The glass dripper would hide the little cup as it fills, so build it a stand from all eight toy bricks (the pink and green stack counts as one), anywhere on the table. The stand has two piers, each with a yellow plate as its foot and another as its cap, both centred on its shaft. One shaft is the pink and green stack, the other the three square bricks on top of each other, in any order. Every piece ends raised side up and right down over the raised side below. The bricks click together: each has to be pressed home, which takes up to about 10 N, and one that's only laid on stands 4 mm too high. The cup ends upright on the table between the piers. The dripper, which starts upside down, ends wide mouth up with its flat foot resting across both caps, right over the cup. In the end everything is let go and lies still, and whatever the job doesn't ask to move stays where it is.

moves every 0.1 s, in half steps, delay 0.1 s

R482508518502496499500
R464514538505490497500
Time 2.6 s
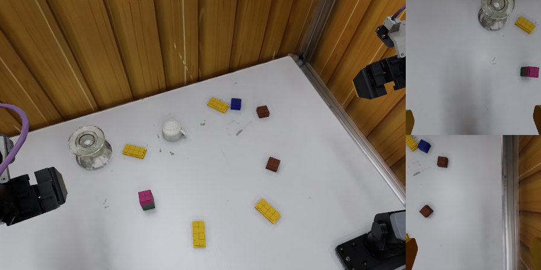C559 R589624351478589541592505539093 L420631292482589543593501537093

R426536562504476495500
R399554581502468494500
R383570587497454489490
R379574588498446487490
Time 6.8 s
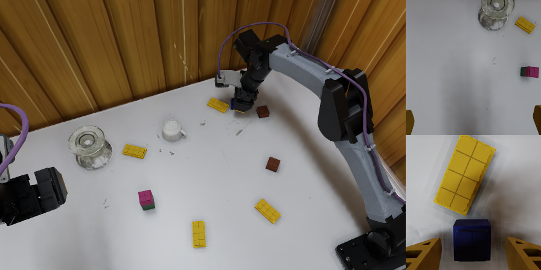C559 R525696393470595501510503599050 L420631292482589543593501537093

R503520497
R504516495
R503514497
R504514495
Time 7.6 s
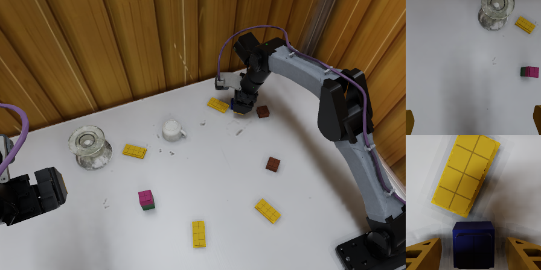C559 R525698392470595500510503599050 L420631292482589543593501537093

hold
hold
hold
hold
R502500501498502499460
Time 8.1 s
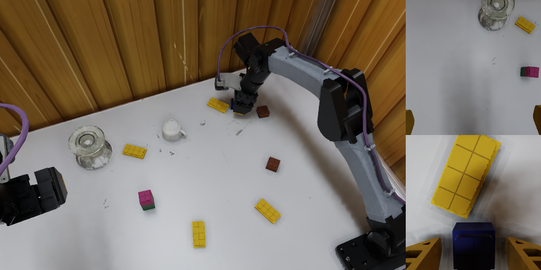C559 R525698392470595500510503599041 L420631292482589543593501537093

R502500501498502499460
R502500501498502499469
R502498501500500500470
R502498501500500500470
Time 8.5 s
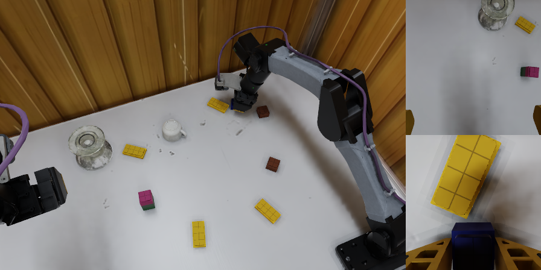C559 R525698392470595500510503599031 L420631292482589543593501537093

R502498501500500500470
R503482497499500498490
R506468495497500497490
R506446495
R507432490495500496490
R521426483501482498490
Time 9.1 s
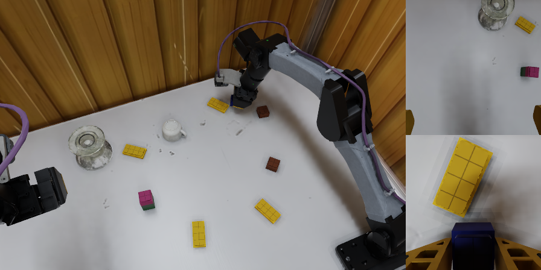C559 R525692394469595501510502599031 L420631292482589543593501537093

R533424480504464499490
R571442456501448496490
R596436440502440501490
R603442446501454502490
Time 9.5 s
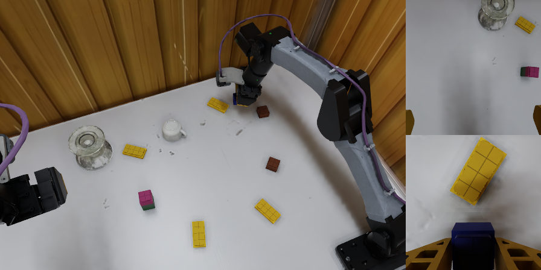C559 R531690388474596493490504599031 L420631292482589543593501537093

R589444465506468508490
R550460485509480511490
R522482490507486510490
R507486498507492510490
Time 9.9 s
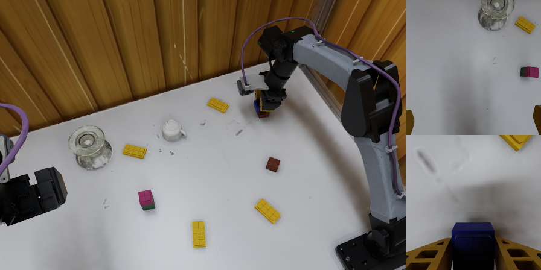C559 R543690383476596488479507597031 L420631292482589543593501537093

R504478501507496510490
R503468505507498510490
R502462507507498510490
R503462505507500510490
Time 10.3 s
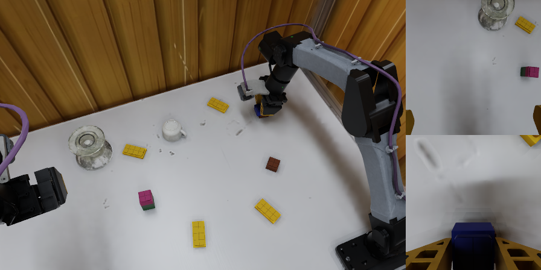C559 R543692382476596487477507597031 L420631292482589543593501537093

R503462505505500510490
R503462505505500510490
R503462505505500510490
R503462505505500510490
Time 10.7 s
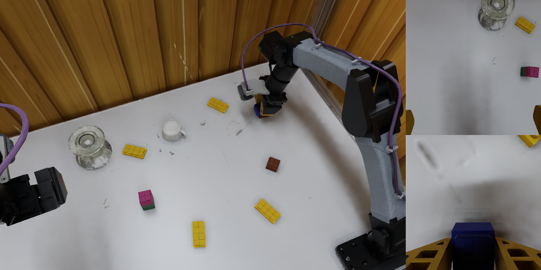C559 R544692382475596487477507597031 L420631292482589543593501537093

R501466502506500508490
R498478501505500506490
R498494499
R498506499
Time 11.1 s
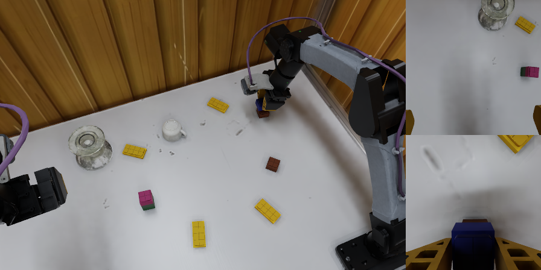C559 R544686383471595491477502597031 L420631292482589543593501537093

R501510498
R501510498
R501508498
R500506500
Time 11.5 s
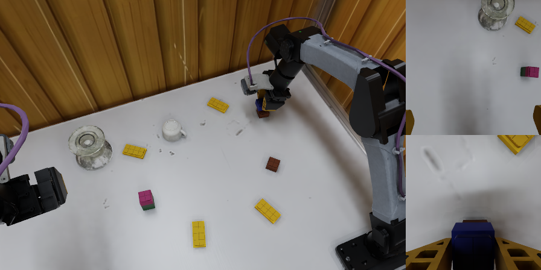C559 R544687383471595491477503597031 L420631292482589543593501537093

R500506500
R500506500
R500506500
R500506500
R502508501
R505514504499500498490
R509516505
R511520505
R513524506497500495490
R517528507497500495490
R517530505495500494490
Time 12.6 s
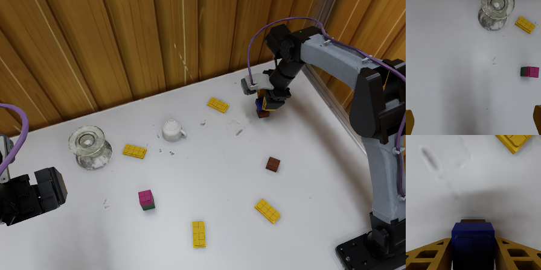C559 R544687383471595492476501597031 L420631292482589543593501537093

R517532505495500494490
R515532504495502494490
R512530503495502494490
R510528501495500494490
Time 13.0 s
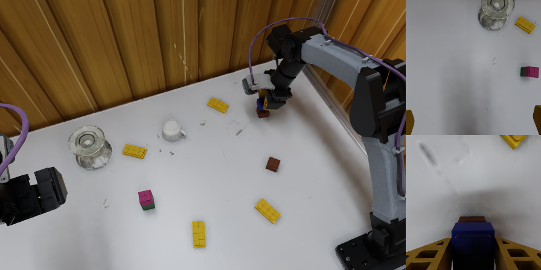C559 R545687384471595491477502597031 L420631292482589543593501537093

R510526501495500494490
R510526501495500494490
R510526501495502494490
R510522501497502495490
R508512502
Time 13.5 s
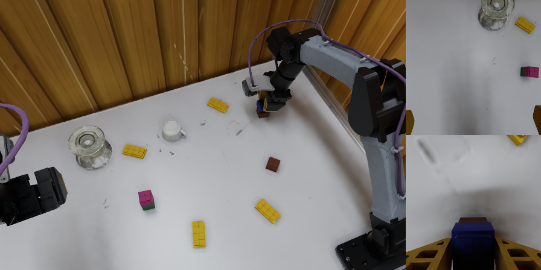C559 R546690384472595489477504597031 L420631292482589543593501537093

R505504504
hold
hold
hold
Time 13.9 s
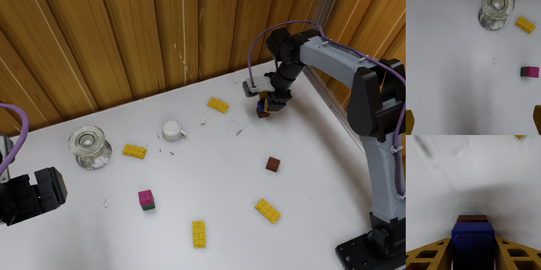C559 R546690384473596490477504597031 L420631292482589543593501537093

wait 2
R501508498496500499490
R502516499
R502520499
R502516499496500499490
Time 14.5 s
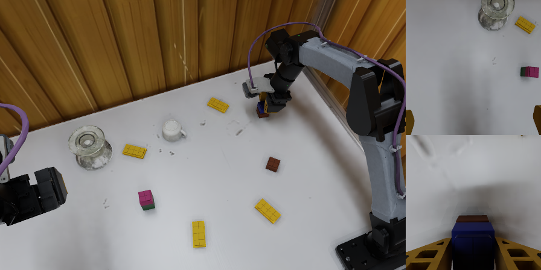C559 R546692384474596489477505597031 L420631292482589543593501537093

R503516497494500498490
R504520493492500498490
R504520493495500496490
R504520495
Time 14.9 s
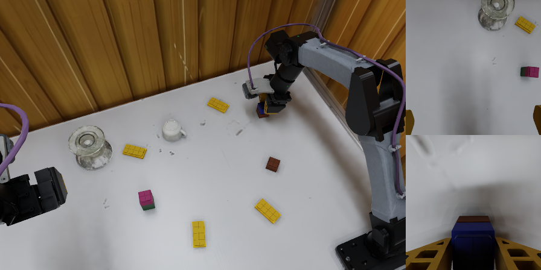C559 R546693384474596488477506597031 L420631292482589543593501537093

R506516495
R505518497
R505518497
R505516497
R505516497
R505516497
R505516497
R503516497
R503516497
R502516494
